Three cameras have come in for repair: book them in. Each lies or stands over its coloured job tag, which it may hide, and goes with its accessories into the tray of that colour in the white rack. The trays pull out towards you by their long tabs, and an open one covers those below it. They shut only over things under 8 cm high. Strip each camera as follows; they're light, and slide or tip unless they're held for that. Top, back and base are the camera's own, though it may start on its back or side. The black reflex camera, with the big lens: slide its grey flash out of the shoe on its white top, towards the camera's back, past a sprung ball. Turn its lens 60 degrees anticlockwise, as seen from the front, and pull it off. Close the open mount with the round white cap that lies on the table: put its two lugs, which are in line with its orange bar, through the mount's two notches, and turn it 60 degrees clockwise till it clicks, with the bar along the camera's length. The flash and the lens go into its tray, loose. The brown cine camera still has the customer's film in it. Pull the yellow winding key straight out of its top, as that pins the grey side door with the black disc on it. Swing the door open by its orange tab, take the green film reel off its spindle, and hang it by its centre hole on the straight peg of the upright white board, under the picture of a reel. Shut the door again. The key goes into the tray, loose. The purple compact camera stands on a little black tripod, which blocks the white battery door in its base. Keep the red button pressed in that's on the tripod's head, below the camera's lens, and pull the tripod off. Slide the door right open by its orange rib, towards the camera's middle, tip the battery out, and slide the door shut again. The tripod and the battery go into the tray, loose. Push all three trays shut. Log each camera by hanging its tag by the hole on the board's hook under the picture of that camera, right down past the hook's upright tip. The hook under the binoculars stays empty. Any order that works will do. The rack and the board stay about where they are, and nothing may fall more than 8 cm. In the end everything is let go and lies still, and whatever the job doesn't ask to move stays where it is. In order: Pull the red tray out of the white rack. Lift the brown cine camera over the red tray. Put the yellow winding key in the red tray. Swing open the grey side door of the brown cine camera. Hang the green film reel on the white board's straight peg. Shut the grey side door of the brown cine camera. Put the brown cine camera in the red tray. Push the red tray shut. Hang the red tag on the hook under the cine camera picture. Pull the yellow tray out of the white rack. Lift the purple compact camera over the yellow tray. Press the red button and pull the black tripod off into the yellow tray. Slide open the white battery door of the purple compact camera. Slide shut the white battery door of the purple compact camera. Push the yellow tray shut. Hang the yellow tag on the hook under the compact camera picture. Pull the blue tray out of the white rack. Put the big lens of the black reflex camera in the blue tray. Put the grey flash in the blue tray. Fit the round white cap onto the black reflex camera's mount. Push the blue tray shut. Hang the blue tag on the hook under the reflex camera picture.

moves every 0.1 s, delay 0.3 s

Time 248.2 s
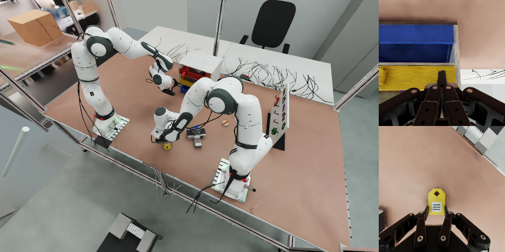C553 R455763405499600501401499485047e537617379 L476730532536564567412500547000e372608471

R509495492
R509496492
R507495494
R506494496
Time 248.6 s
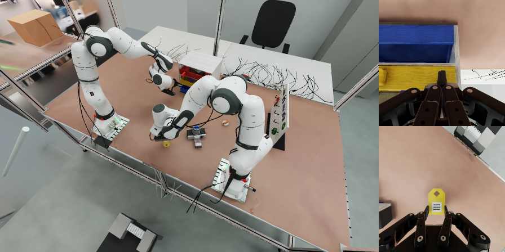C553 R455757406499600502401500486047e540614376 L476730532536565567412500547000e372608471

R504494498
R503496499
R501498500
hold
